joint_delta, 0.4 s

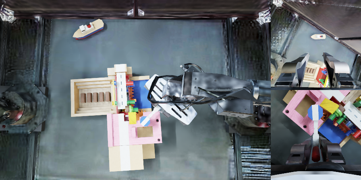R joints -8 2 8 10 74 126, 9 -76 196, -15 12 -98, 71 71 -3, 13. L joints 59 -40 10 1 90 118, 196 361 395, 44 -24 -86, 39 -81 43, 32. Camera 0 1 699, 12 0 -99, 1 -100 0

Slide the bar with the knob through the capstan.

R482481508496510493487 L500500500500500500501
